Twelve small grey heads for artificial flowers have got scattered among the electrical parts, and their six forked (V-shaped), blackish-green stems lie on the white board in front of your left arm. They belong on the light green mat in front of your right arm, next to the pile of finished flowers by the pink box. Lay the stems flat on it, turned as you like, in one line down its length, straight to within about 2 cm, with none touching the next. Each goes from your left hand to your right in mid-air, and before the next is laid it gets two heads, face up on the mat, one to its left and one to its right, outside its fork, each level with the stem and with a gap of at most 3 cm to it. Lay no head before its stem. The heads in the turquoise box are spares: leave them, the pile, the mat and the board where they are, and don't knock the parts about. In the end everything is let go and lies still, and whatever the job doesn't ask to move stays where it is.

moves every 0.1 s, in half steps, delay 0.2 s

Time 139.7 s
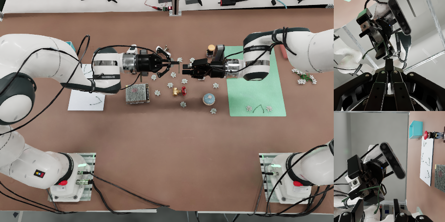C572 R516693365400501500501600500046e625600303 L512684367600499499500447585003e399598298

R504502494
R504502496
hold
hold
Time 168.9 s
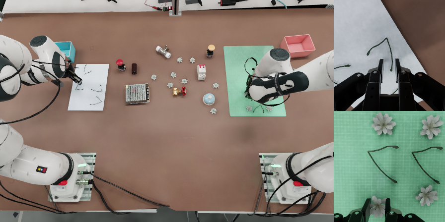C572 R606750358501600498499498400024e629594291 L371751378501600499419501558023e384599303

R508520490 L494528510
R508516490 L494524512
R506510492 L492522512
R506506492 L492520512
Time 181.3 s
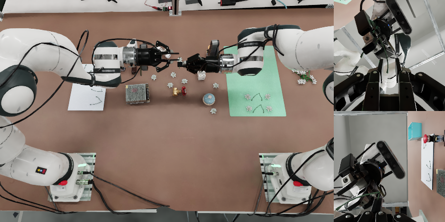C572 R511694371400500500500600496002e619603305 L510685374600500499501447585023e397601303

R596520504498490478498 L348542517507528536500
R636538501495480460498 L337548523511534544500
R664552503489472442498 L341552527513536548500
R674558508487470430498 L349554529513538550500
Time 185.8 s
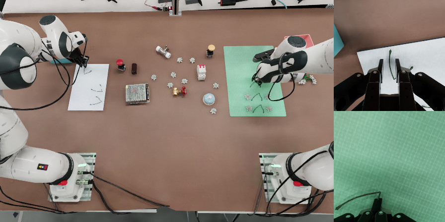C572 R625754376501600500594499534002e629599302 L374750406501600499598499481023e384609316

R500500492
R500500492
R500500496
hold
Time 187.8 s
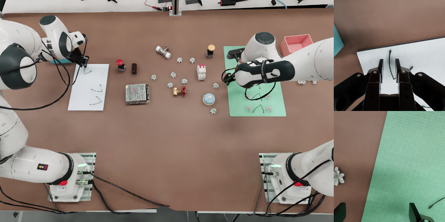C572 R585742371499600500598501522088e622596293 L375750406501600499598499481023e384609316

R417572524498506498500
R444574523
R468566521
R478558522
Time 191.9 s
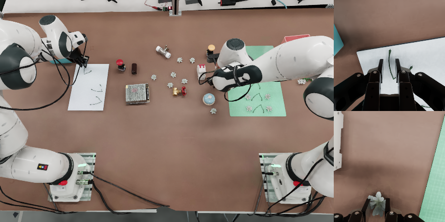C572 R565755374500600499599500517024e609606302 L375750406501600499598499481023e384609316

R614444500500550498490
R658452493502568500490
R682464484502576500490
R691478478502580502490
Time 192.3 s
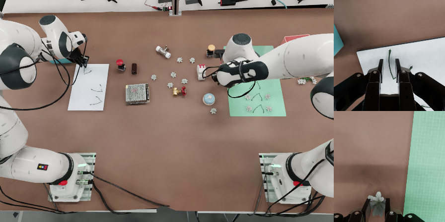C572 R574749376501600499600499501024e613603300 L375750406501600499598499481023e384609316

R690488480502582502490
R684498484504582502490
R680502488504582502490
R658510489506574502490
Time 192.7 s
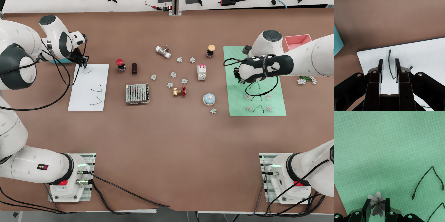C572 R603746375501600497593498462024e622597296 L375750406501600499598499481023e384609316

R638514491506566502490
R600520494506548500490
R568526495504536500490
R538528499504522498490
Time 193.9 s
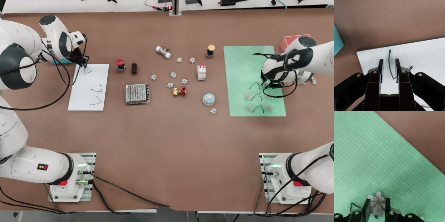C572 R632752373498600497563499423024e629597299 L375750406501600499598499481023e384609316

R512512510
R512512506
R508510504
R504506502
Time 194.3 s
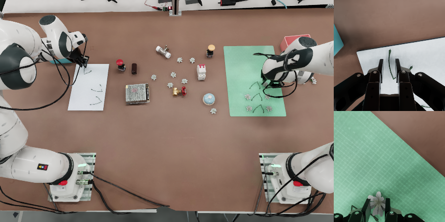C572 R633753374499600498563500422024e629598300 L375750406501600499598499481023e384609316

hold
hold
hold
hold
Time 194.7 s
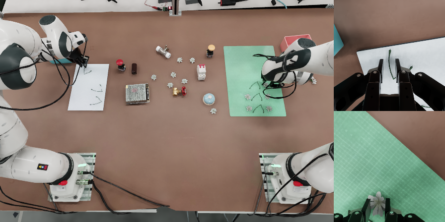C572 R634754374500600499563499422024e629598301 L375750406501600499598499481023e384609316

hold
hold
hold
hold
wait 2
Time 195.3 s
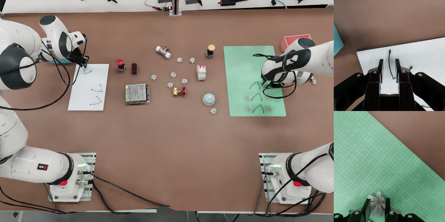C572 R634754374500600499563499423024e629598301 L375750406501600499598499481023e384609316

hold
R500498498500500500540
R500496498500500500540
R496476496500498500540
R490454494500496500540
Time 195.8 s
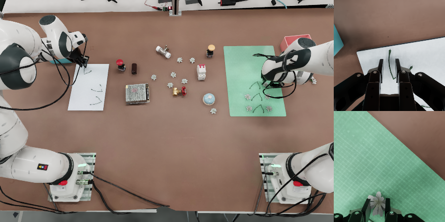C572 R634754374500600499563500423028e629598301 L375750406501600499598499481023e384609316

R460442477500486500540
R433434461498478500531
R391444434498468500519
R364456411498460500506
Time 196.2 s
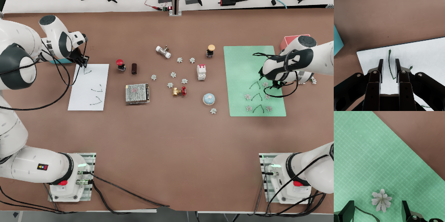C572 R632750375500600499567500426075e629597298 L375750406501600499598499481023e384609316

R348468397500456500500
R344476393500454500500
R346478397500452500500
R352478401500452500500
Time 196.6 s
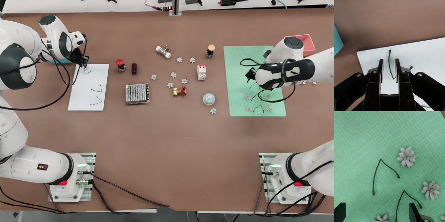C572 R612745366500600499582499443088e630593289 L375750406501600499598499481023e384609316

R354478405502452498500
R358478407502452498500
R360478407500452498500
R362478411500452496500
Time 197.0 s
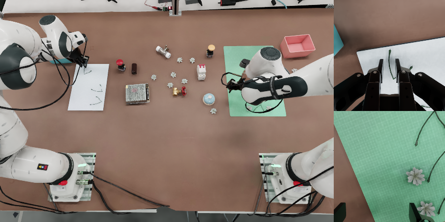C572 R587743353499600499594501467088e628591284 L375750406501600499598499481023e384609316

R381492427500458496500
R401506444502464496500
R441542467502476496500
R470574485502484494500
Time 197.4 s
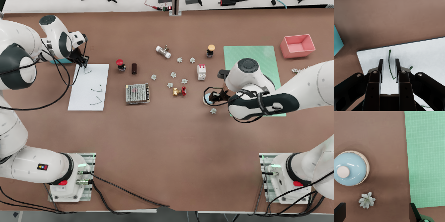C572 R565740339498600498600502490088e624591281 L375750406501600499598499481023e384609316

R490588502502490494500
R496588508500494494500
R494572508
R492554508
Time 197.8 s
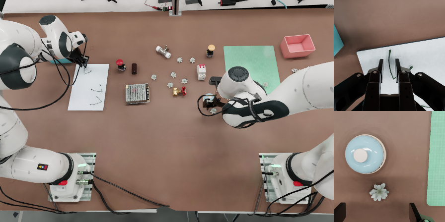C572 R560746335499600499600501498088e618593282 L375750406501600499598499481023e384609316

R490534506
R492520504
R494512502
R494508502
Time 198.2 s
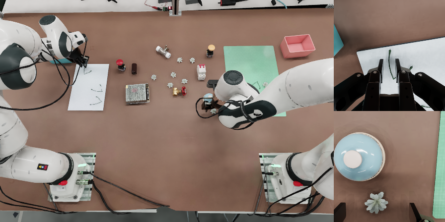C572 R560753336501600498600499499088e612597287 L375750406501600499598499481023e384609316

R496508502
R498508502
R500508502
R500504500
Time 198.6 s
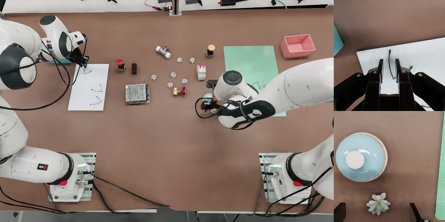C572 R559754336501600499600499499088e611597287 L375750406501600499598499481023e384609316

hold
hold
hold
hold
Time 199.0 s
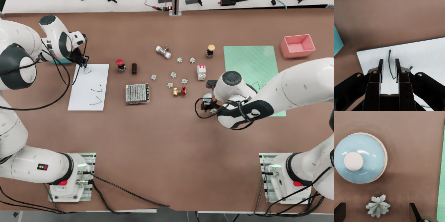C572 R559755336501600499600499500088e611598288 L375750406501600499598499481023e384609316

hold
R502498500500500500460
R502500502500500500460
R502500502500500500460
R502500502500500500460
R502500502500500500460
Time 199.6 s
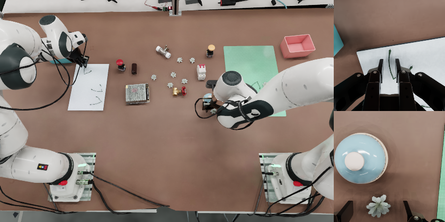C572 R559755336501600499600499500065e611598288 L375750406501600499598499481023e384609316

R502500500500500500460
R502500500500500500464
R502500500500500500476
R504474502500500500476
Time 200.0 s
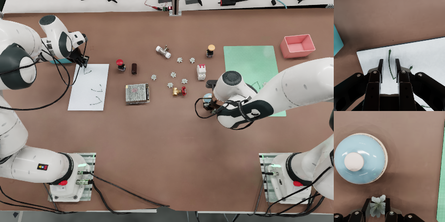C572 R559755336501600499600499499024e611598288 L375750406501600499598499481023e384609316

R506450504500500500476
R528412519500492500490
R551378533500486500490
R595384562500474500490
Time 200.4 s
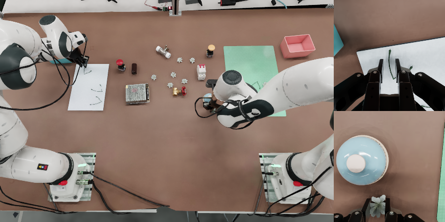C572 R559754337501600499600499500024e612597287 L375750406501600499598499481023e384609316

R630402585502466500490
R656448595502458498490
R668490596502456496490
R664524589500454494490 L500508500
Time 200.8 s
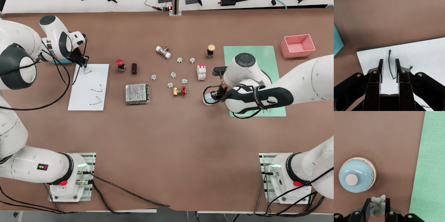C572 R569740348499600499599501512024e623592284 L375750406501600499598499481023e384609316

R656542589500454494490 L500516500
R632554583500458496490 L500520500
R610562582500464496490 L500520500
R575562566500474496490 L500518504
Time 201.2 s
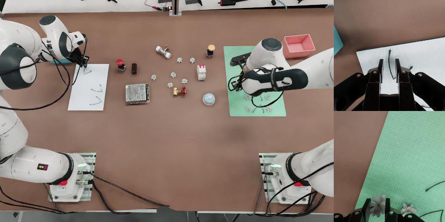C572 R594741363499600499594501535024e628592287 L375751406501600499598499481023e385609316

R549560553500482496490 L500516506
R521552532500490498490 L500514508
R504542518500494498490 L500514510
R496530510 L500512510
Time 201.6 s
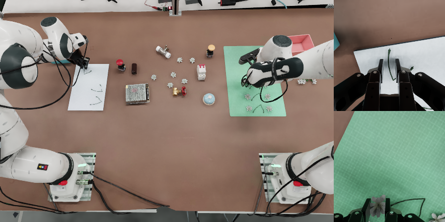C572 R607749372500600500588500547024e626596296 L375753405501600498598499481023e385609317

R494520506 L498512510
R494512504 L498510510
R496506504 L498508510
R498504504 L498508510
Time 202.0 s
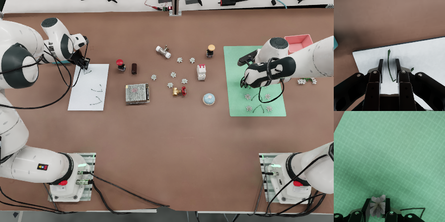C572 R608753373501600499587499549024e624599300 L375754405501600498598499481023e385610317

R498502504 L498506510
R498502504 L500506508
R498502504 L500506506
R498502504 L500506504
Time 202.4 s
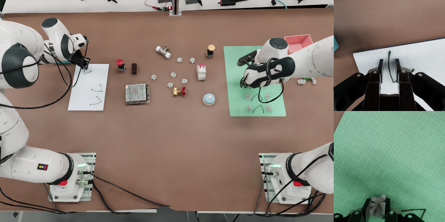C572 R608754373501600500587499549024e624599300 L375754405501600499598499481023e385610318

R500504502 L500506504
L500506502
L500506502
L500506502
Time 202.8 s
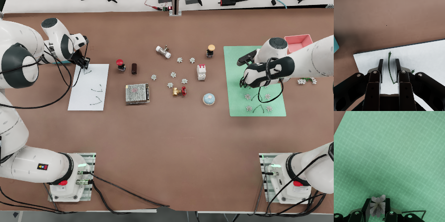C572 R607754374501600500587499549024e623599301 L375754406501600499598499481023e385610318

L500506500
L500506500
L500506500
L500506500
L500506500
R500496500500500500522 L500506500500500500478
R500496500500500500522 L500504500500500500478
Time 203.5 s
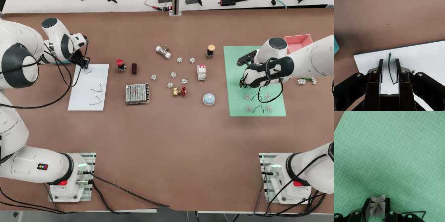C572 R607754374501600500587499549024e623600301 L375754406501600499598499481023e384610318

R494474500498502502522 L500504500500500500479
R490452498496504504515 L502504496500500500493
R460416497482512516500 L504498494
R434384493469522525500 L504498494
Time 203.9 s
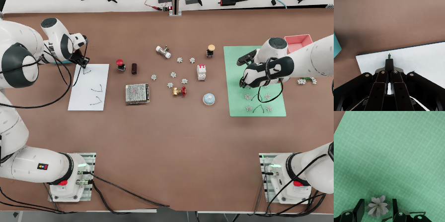C572 R607754374501600500587499549044e624599301 L374754406501600500598499481003e384610318

R404368496459532537500 L512474492498502498500
R388368500455536545500 L520450490498504496498
R382386500451538547500 L558416485494516482498
R382406502449538547500 L592382478491528470498
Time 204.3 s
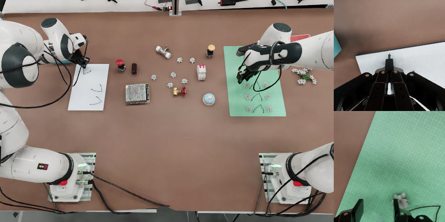C572 R597741375487598486591518537046e626597298 L374754407501600500598499481003e384610318

R382420502451538549500 L629362469489540456498
R380432507451538551500 L647354461487546448498
R380438507455540553500 L657364455487550444498
R380438509457540555500 L659380455487552444498
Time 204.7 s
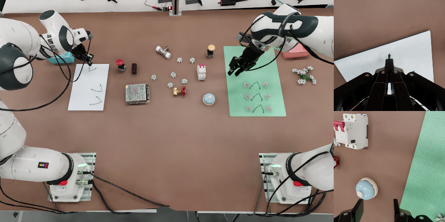C572 R578723375456584470586549511046e628598299 L389744406517598494593482467003e383607315

R380436507463540557500 L661392457489552444498
R382432506469538559500 L661400459489552444498
R384430502477538562500 L663404461499550442498
R388430498481538562500 L661408467507548442498
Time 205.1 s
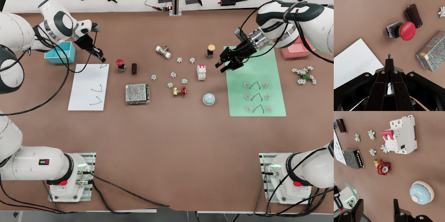C572 R558713378425559470565574482046e628600304 L415728400543588480571454447003e381604311

R384434490483538564500 L661412467521540440498
R380434485483538564500 L659412465529534439498
R376446485485532556500 L651412461541526439498
R374456485487526546500 L641416457549520441498
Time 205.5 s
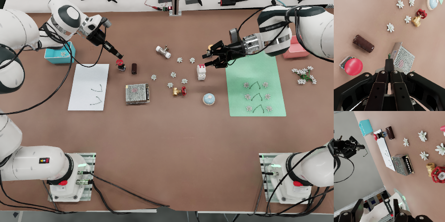C572 R539701381405526486530588464046e627602306 L442716397564572473539440430003e381605312

R396474484491516530500 L629422453557512445498
R416488484494508518500 L621424447559506447498
R450498487496502508500 L615426442561504449498
R474502493 L613426440561502449498
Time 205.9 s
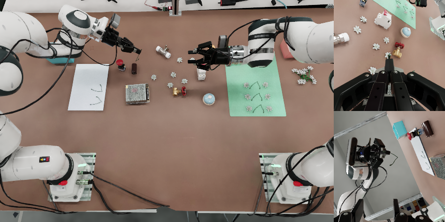C572 R521694381400502500502591458046e624604308 L468705396585551483512451413003e383604311

R488504496 L613428442561502451498
R494506496 L617428444561502449498
R494508494 L625434451557504453498
R494508494 L633440453553506455498
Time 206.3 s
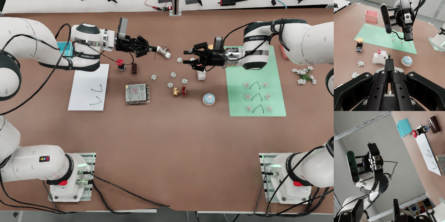C572 R517693380400499501499590457046e623604308 L488694392597525497502480402003e385603309

R494508494 L615458462537506467498
R496506496 L599472474524506477498
R498504498 L562482485512506488498
L534484489506506494498
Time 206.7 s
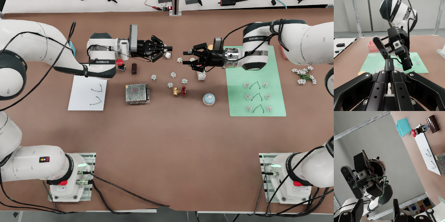C572 R517694379400500501499590457046e622605309 L506687387600504501501505400003e387606312

L516486490504504498498
L508486486
L508486482
L506486480
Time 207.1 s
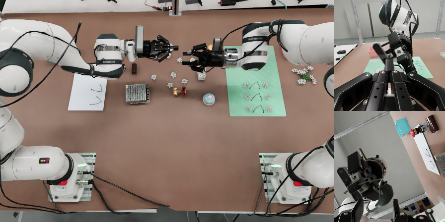C572 R516694379400500501500590457046e622605309 L511686388600500501501509400003e389609316

L506488480
L504490482
L500492486
L496494490
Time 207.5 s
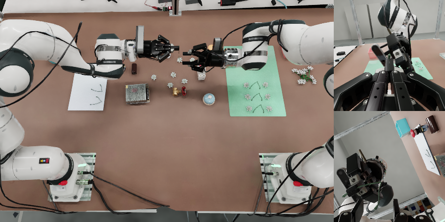C572 R516694379400500501500590457046e622605309 L512686387600499500500509400003e389609316

L494498494
L492502494
L494504494
L496504496
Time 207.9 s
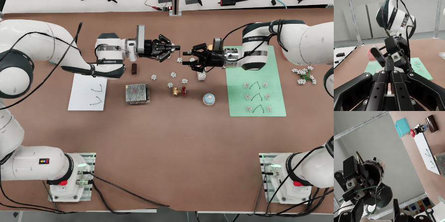C572 R516694379400500501500590456046e622605309 L513684386600500499499511401003e390608314

L498502498
hold
hold
hold
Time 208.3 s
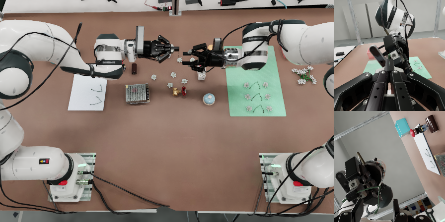C572 R516694379400500501500590456046e622605309 L512685385600500499499510401003e389607314

hold
R492498498498498500474
R486498498496498500474
R480498500496498500474
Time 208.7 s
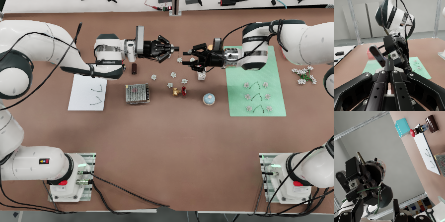C572 R516694379400500501500590456046e622605309 L512685385600500499499510400003e389607314

R484500500498500500490
R482504502
R482506504496500498500
R478508506
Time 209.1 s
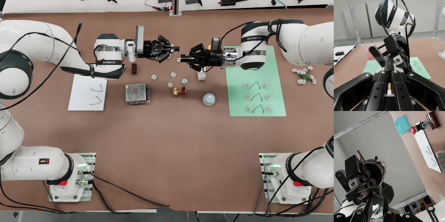C572 R514693379400500499500589455020e621605308 L512685385600500499499510400003e389607314

R480508506
R484508506
R490510506
R492510506
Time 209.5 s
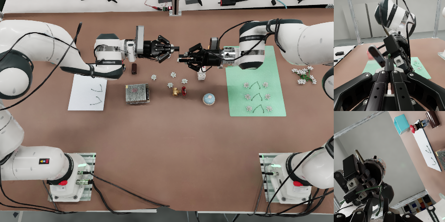C572 R513693379400500499501589454020e621605308 L512685385600500499499510400003e389607314

R494510508
R494510508
R494508506
R496504506
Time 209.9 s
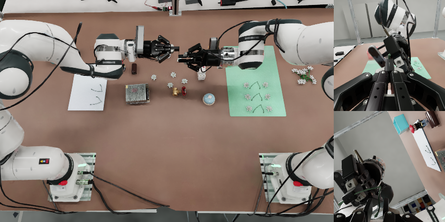C572 R512693379400501499501589454020e620605308 L512685385600500499499510400003e389607314

R498500506
R502498506
R504496506
R504496504
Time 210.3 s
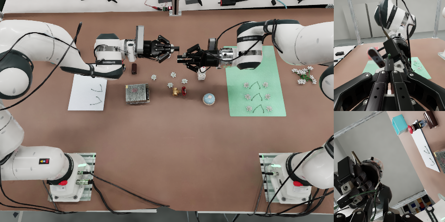C572 R511694379400501499502588453020e620606309 L512685385600500499499510400003e389607314

R504498500
R502498498
hold
R500500496
